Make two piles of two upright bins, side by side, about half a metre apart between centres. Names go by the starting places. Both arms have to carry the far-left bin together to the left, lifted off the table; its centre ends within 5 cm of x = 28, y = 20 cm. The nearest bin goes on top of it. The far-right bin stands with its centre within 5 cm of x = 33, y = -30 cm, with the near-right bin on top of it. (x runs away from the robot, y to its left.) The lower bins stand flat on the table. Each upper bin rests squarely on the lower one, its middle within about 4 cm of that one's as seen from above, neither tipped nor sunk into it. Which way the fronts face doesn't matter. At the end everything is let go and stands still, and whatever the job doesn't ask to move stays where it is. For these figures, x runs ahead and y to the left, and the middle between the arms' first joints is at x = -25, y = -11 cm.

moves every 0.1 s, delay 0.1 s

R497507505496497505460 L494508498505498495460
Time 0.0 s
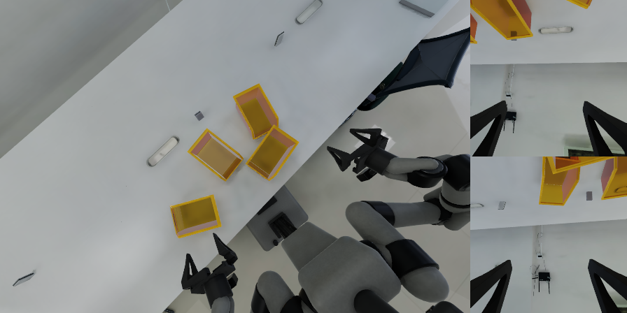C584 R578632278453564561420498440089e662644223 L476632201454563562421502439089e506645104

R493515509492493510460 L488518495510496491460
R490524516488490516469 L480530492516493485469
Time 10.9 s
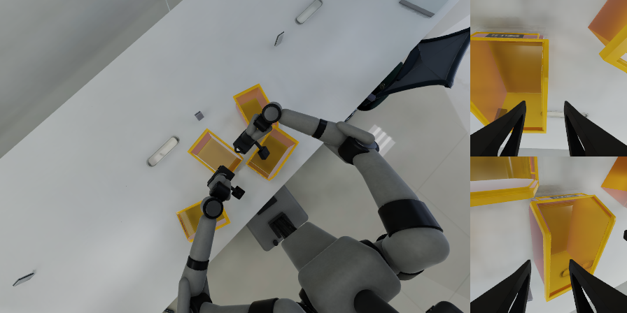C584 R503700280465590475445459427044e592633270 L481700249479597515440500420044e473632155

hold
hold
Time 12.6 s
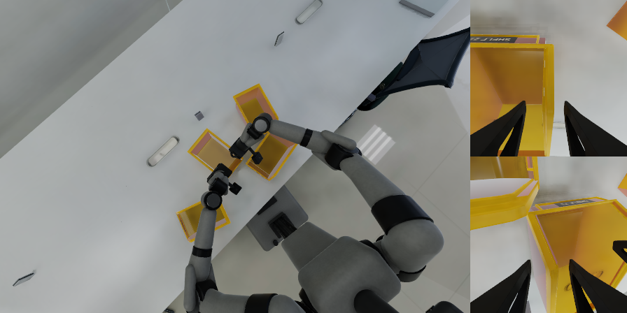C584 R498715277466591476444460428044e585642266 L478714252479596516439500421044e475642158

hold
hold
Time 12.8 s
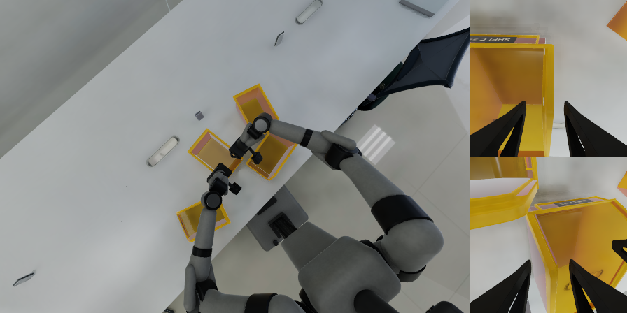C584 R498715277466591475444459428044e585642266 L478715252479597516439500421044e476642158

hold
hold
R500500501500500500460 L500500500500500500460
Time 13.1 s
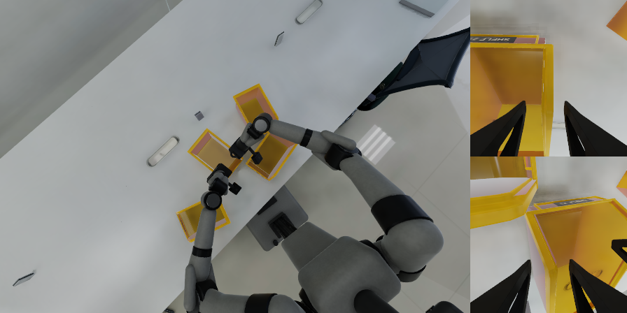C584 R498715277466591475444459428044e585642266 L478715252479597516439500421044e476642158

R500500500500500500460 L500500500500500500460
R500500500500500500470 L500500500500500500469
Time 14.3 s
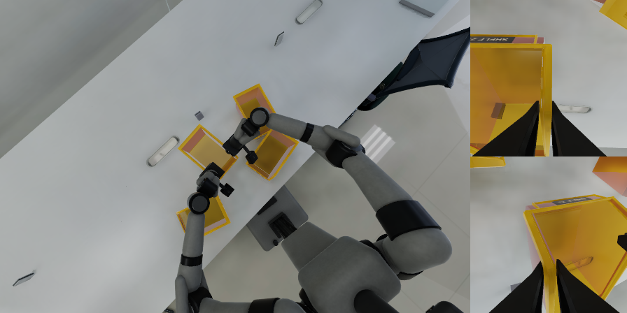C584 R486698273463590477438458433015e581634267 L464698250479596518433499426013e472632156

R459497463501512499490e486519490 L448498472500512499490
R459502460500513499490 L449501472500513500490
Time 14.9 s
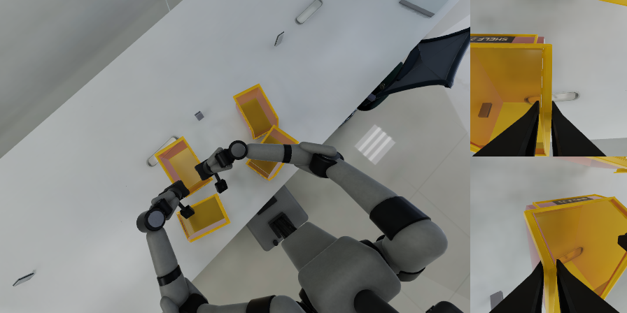C584 R459698250458590488423458452015e569643258 L432698234485596523415499447013e472634153

R488541470e486528476 L487544473499503499490
R498540474 L497541479
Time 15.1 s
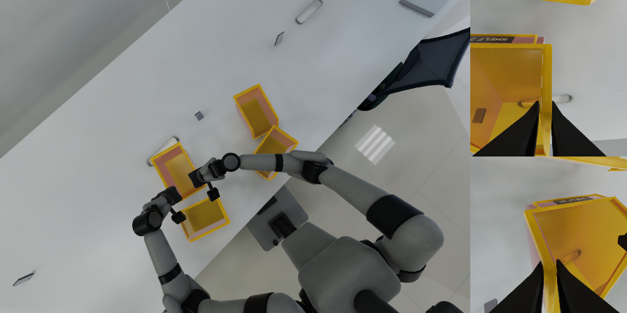C584 R456705245459590490422459453015e565648253 L429705229486596523414500449013e473638152

R499528481 L499530484
R498514490 L497514490
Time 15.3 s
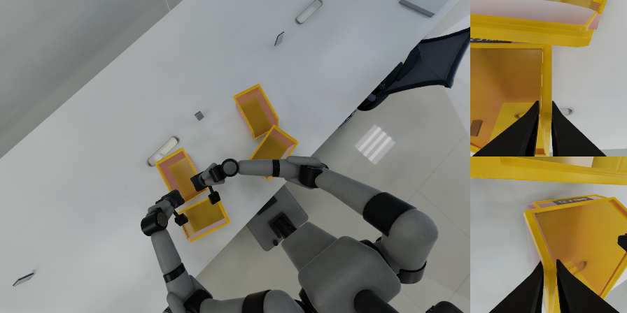C584 R457713241460591488421460454015e564651251 L430713226487597522414501449013e473640151

R497506494 L497507494
R498503496 L498503497
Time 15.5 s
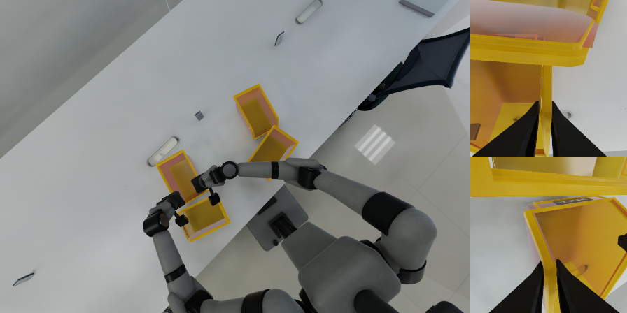C584 R456714240459591489421459454015e564652250 L429714225487596523414500449013e474640150

R500502497 L498502498
R500502498 L499501498
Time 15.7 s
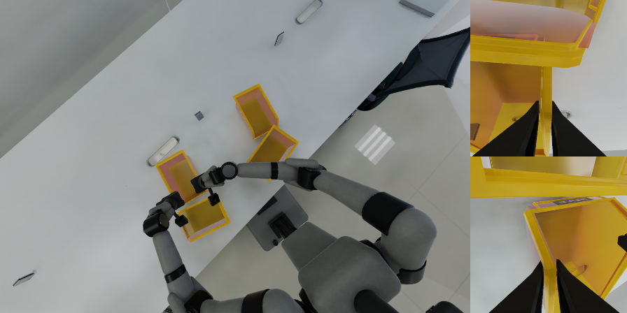C584 R456714240459591489421459454015e564652250 L429714225486596523414500449013e474640150

R500502498
R501502498
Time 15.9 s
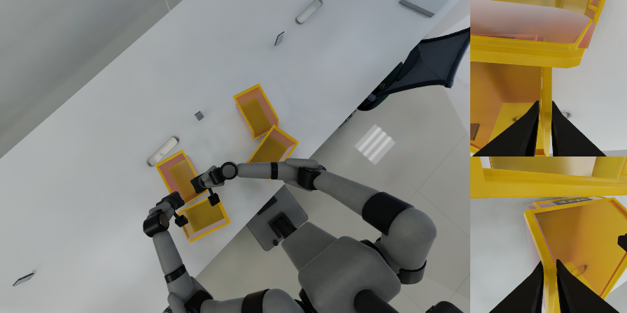C584 R456714240459591489421459454015e564652250 L428714225486596523414500449013e474640150

R501501498
R501501498
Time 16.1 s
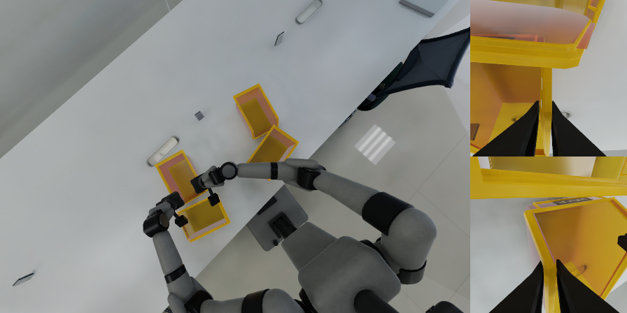C584 R456714240459591489422459454015e563652250 L428714224486596523414500449013e474640150

R501502498
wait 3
R501501500500501500531 L500500500500500500533
R500500500500501500531 L500500501500500500533
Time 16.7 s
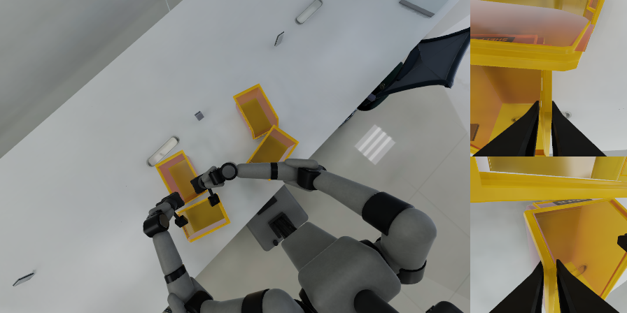C584 R456714240459591489421459454018e564652249 L428714224486596523414500449017e474640150

R500501500500500500526 L500499501500500500528
R498497503501500500507 L501500502500500500508
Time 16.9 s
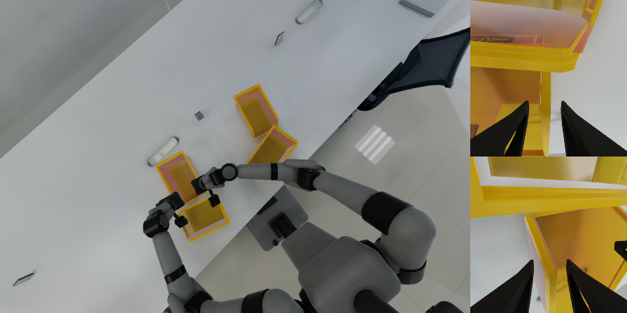C584 R456715239460591488421459454043e564652249 L428714224486596523414500449044e474640150

R499497503
R499497503
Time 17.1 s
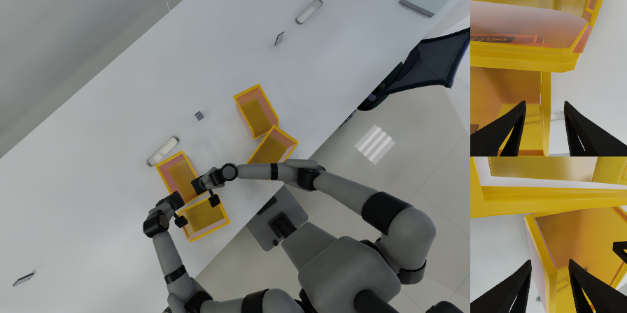C584 R456715239460591489421459454044e564652249 L428714224486596523414500449044e474640150

R500499502
R505489503 L501489497
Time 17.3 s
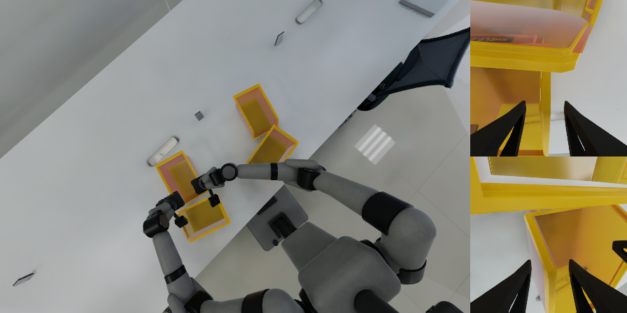C584 R456715239459591489421459453044e564652250 L428714224486596523414499449044e474640150

R510478503 L503478495
R520462507499502500500 L506461491500499499500
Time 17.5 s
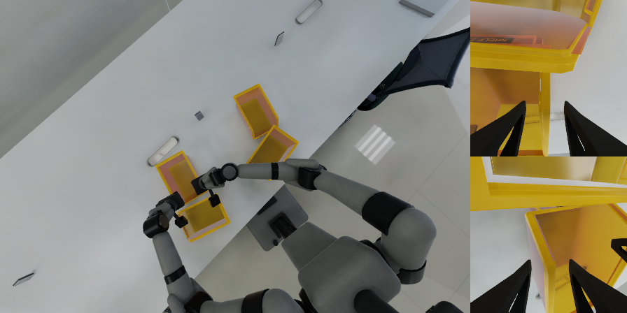C584 R457710239459590489422459453044e566652251 L430712223487597522414500449044e473638148

R530456510498503499500 L505449487
R547467517495508496500 L512458479499489497500
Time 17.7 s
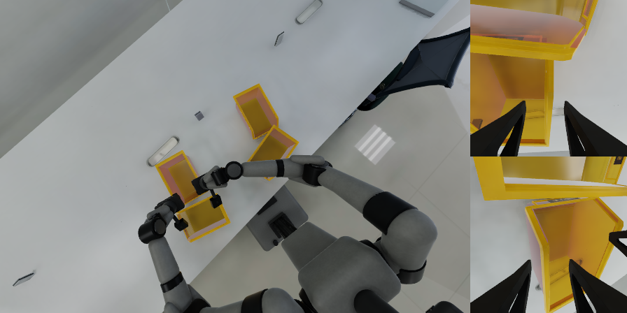C584 R462700240459590488421458455044e573651256 L431702221487597523415501447044e473633144

R558480522492513494500e556512517 L519473473498480494500
R567496528489517492500e563516511 L520489472497475492500
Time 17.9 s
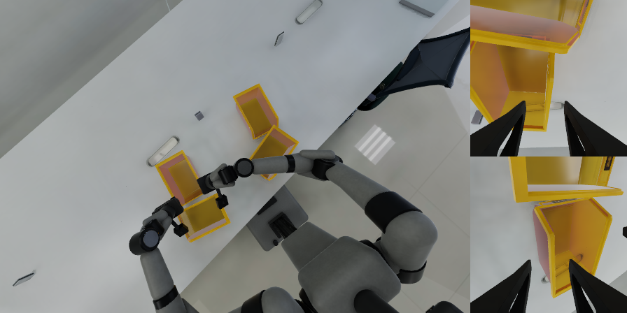C584 R472693243460591487417458463044e583653259 L434695218488597521423505437044e473625138

R570506525487518491500 L520499470495475492500
R570509522487518490500 L520504474496474492500
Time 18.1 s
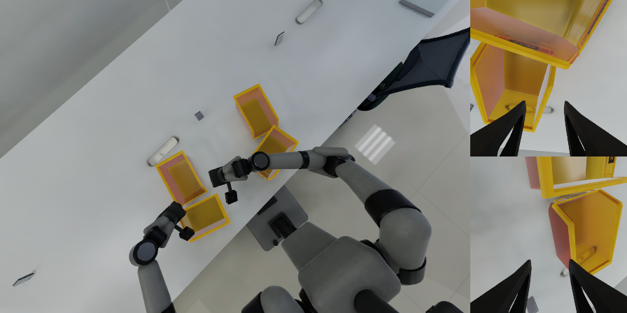C584 R485694248463591483411460477044e595655261 L438695212491598516436506423044e474617134

R569505523487518491500 L523502477497475491500
R568504523487518491500 L520502475496475492500
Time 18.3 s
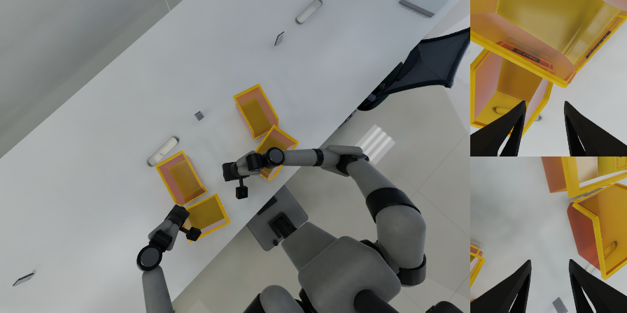C584 R498693253465591479407463492044e607654262 L443696208495599514451509413044e475610131

R570505522487518490500 L520501475496475492500
R569505521487518490500 L522500477497475492500
